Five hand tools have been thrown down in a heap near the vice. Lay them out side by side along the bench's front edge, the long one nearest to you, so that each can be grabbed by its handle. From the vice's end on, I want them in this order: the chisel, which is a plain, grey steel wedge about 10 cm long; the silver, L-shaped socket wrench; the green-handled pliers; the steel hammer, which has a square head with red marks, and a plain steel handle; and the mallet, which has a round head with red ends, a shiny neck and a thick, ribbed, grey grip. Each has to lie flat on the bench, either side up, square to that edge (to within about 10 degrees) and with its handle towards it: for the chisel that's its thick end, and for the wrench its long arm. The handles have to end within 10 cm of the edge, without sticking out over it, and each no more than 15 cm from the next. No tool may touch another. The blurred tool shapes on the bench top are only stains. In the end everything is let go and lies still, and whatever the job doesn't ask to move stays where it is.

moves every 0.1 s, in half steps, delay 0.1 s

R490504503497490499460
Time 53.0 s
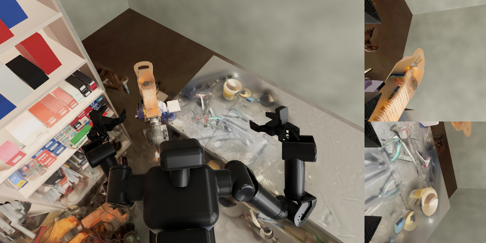C561 R600743393463557574589500545103e615738276 L410742411522526594597501477103e427771295

R483506507494480497460
R468516512487462493460
R455520517484448491465
R449528520481442485481
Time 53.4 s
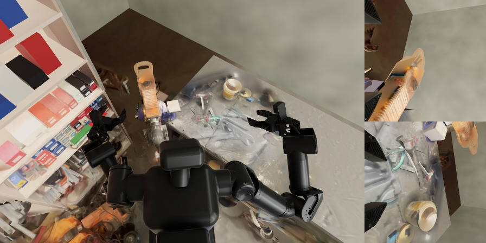C561 R594743395450561561578500563063e620730280 L410742411522526594597501477103e427771295

R450530522482440483490
R450528522483438482500
R450528522485438481500
R450526522487440480500
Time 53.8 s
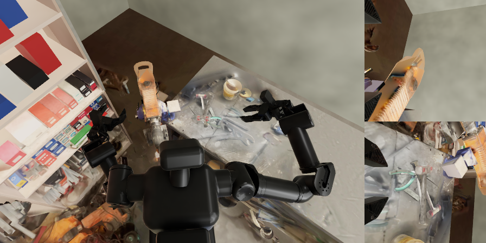C561 R583747399438573528542501591050e628709298 L410742411522526594597501477103e427771295

R455526522488440477500
R457530521491440475500
R457534521493438474500
R455534517496438475500
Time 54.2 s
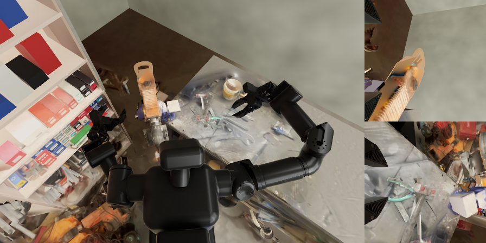C561 R572751404444583497498502600050e623684322 L410742411522526594597501477103e427771295

R450530522499438476500
R449528523501438477500
R448528525506438477500
R446526526508440480500
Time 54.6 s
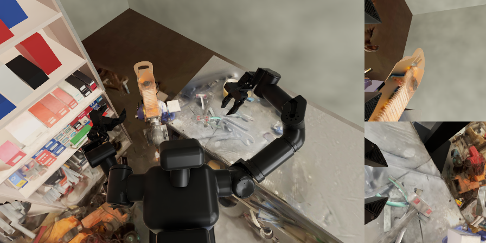C561 R562756408467591477454506589050e607676344 L410742411522526594597501477103e427771295

R443524525509440482500
R442528526513438482500
R438528528514438484500
R436528529514442488500
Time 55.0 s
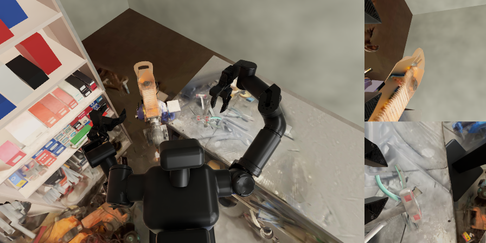C561 R551760414492597476421508560050e590678358 L410742411522526594597501477103e427771295

R436532529514446488500
R447530524508468494500
R457528516502488499500
R482518509
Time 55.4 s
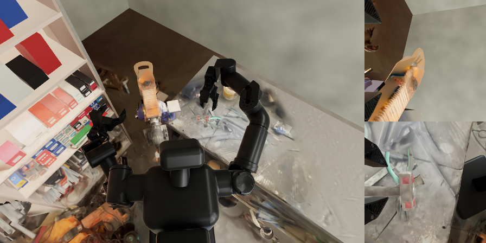C561 R540766420505598483407511534050e576682366 L410742411522526594597501477103e427771295

R493508499
hold
hold
hold
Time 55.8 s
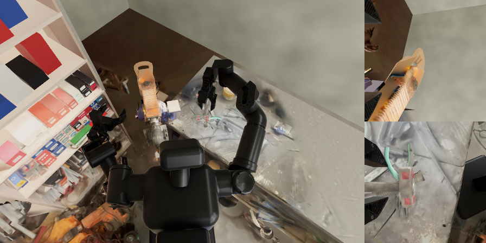C561 R538767420505598483406511534050e573684367 L410742411522526594597501477103e427771295

hold
R493514504503498501500
R486530507
R489550497
R497562490
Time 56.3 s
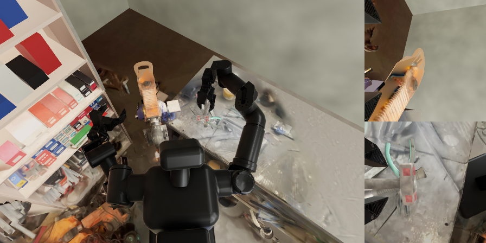C561 R537771421505599485406510533050e572686367 L410742411522526594597501477103e427771295

R502556487
R504548486
R504536491
R503526492
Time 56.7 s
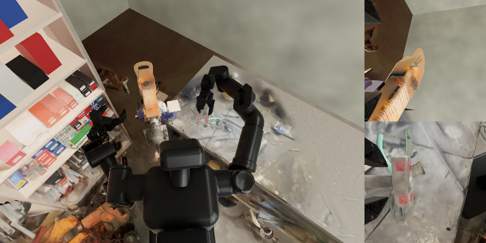C561 R537781420505599485406509533050e572689368 L410742411522526594597501477103e427771295

R503514496500500500460
R501506497500500500460
R503504496499500498460
R502502499499500498478
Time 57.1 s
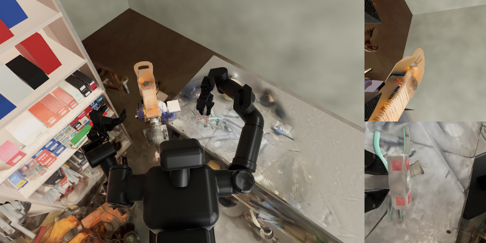C561 R537783419504599485406509533023e572691368 L410742411522526594597501477103e427771295

R502502499498500501478
R502502499498500501478
R501488497
R501474497
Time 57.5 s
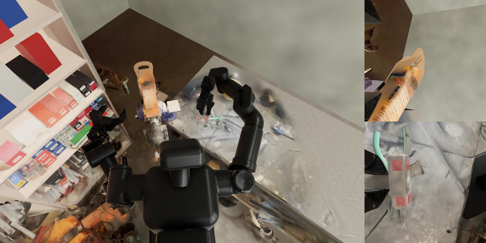C561 R537783419504599484406509533023e572690368 L410742411522526594597501477103e427771295

R501440502
R500414504
R506420503
R513440500
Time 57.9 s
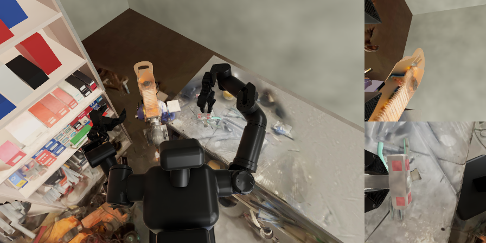C561 R538772418505598483406510533023e575686366 L410742411522526594597501477103e427771295

R512468498
R501484502
R498494501
R499494503
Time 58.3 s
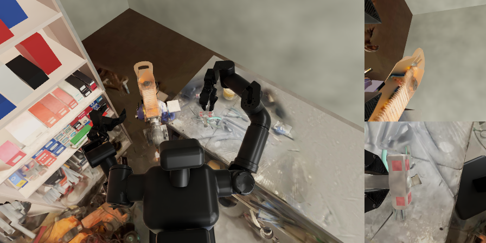C561 R540767417505598483406510533023e577682365 L410742411522526594597501477103e427771295

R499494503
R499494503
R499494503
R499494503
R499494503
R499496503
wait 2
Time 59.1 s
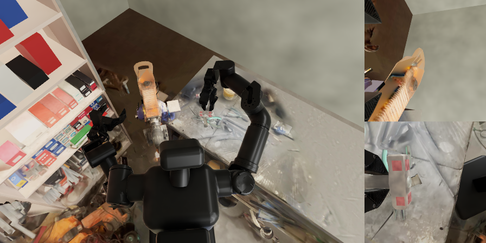C561 R540767418504599484406510533023e578681365 L410742411522526594597501477103e427771295

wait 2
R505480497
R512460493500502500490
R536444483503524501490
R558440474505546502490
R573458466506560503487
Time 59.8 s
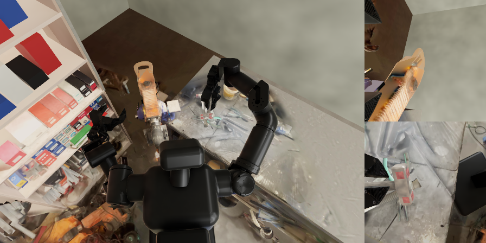C561 R544758416502599484411509544007e585676360 L410742411522526594597501477103e427771295

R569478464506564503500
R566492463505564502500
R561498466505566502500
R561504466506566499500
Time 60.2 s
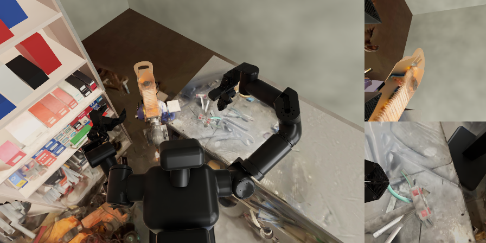C561 R558753410493599491442504581000e604669344 L410742411522526594597501477103e427771295

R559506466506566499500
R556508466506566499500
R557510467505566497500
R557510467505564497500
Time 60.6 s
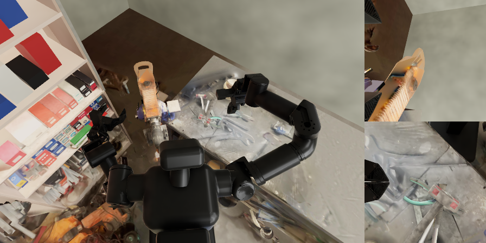C561 R571754404492600500489499599000e614669331 L410742411522526594597501477103e427771295

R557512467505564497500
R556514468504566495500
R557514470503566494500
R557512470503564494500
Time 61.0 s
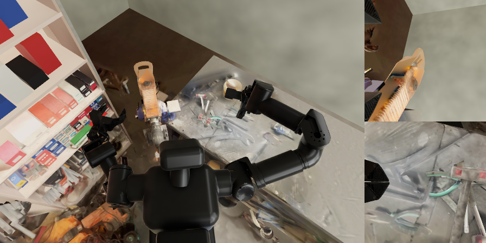C561 R583756398496600507538495592000e619673325 L410742411522526594597501477103e427771295

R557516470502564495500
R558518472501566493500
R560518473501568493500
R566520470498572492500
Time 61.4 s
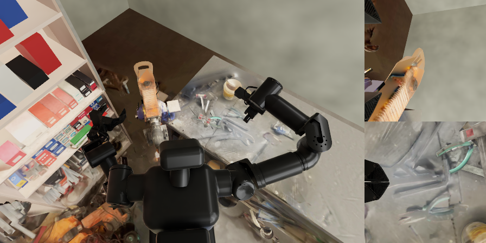C561 R593758393503599510575491566000e621677324 L410742411522526594597501477103e427771295

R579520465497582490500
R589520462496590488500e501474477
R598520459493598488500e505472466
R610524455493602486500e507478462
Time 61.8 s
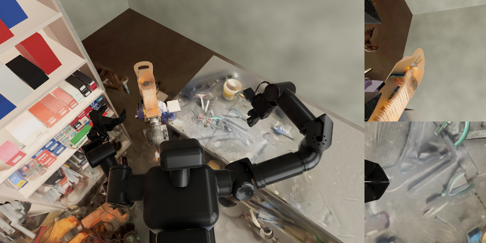C561 R603762388509599505596490525000e622676322 L410742411522526594597501477103e427771295

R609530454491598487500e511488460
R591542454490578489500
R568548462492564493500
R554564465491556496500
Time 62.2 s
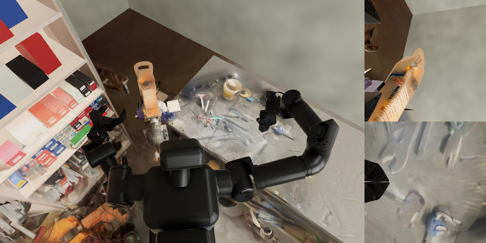C561 R618767382515599494594484470000e623675317 L410742411522526594597501477103e427771295

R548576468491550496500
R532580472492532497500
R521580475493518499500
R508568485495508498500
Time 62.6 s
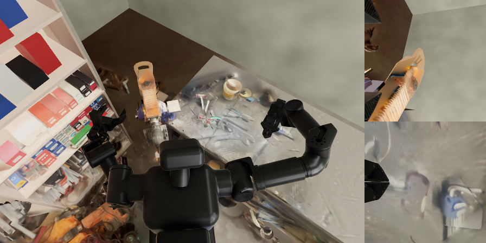C561 R626781378514598487581481444000e625680316 L410742411522526594597501477103e427771295

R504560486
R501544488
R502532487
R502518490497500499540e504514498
